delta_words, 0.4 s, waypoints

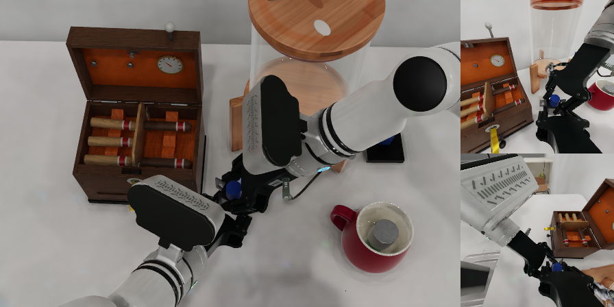R 2 658 266, -54 84 1, 3 0 100, 35. L -1 686 254, 37 65 66, 88 0 -48, 36. Camera 768, 0 90 44, 100 0 0

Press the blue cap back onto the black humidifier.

R right 5 up 9 near 1 tipaway 0 open 1 L left 2 down 2 tipaway 0 close 20
